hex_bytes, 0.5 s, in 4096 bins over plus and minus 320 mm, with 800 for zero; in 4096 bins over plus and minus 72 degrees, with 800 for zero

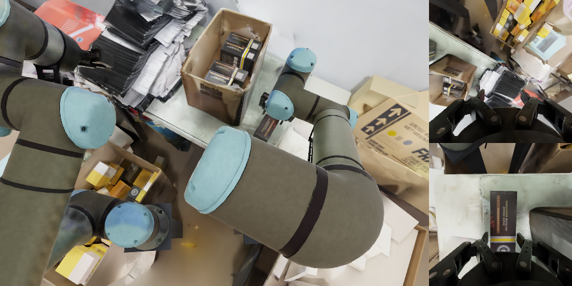R 248 778 437, 0 100 0, -85 0 53, 72. L -304 461 398, -3 88 47, -100 -1 -5, 87. Camera 871, 2 92 38, 100 -2 0

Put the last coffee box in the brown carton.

7FD7FF78F8007FE80454C800800800800800800015
